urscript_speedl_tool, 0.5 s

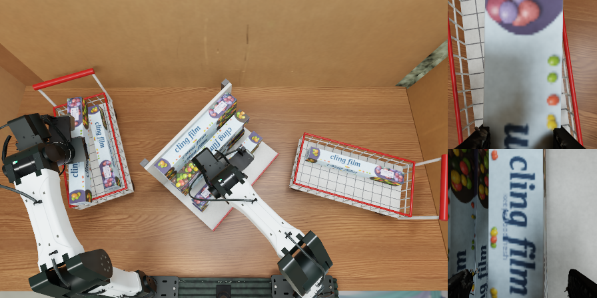R 18 857 218, 14 89 44, 74 20 -64, 62. L -429 739 251, -13 89 44, 98 5 18, 37. Camera 988, 0 95 32, 100 0 0

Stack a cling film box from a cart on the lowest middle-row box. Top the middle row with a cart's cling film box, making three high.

speedl(in_tool([0.032, -0.003, -0.053, 0.00, 0.00, 0.02]), a=5) # right
rq_move(91) # right
speedl(in_tool([-0.017, 0.085, -0.076, -0.07, 0.05, 0.21]), a=5) # left
rq_move(255) # left
